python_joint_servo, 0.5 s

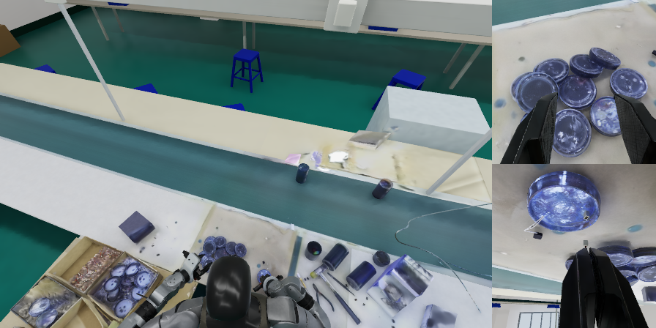R joints 0 -41 5 -58 -80 -80 57, 153 -94 58, 46 32 -83, -58 81 -1, 0. L joints 45 75 25 -50 -61 14 -9, 204 134 135, 67 -57 -48, -65 -76 1, 43. Camera -103 -54 1101, 65 2 -76, 1 -100 -3
right.servo_j([-0.002, -0.717, 0.095, -1.007, -1.399, -1.401, 0.993])
right.gripper.move(0.000)
left.servo_j([0.778, 1.301, 0.439, -0.879, -1.063, 0.251, -0.162])
left.gripper.move(0.043)

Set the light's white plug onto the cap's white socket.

right.servo_j([-0.014, -0.719, 0.129, -1.004, -1.421, -1.370, 0.992])
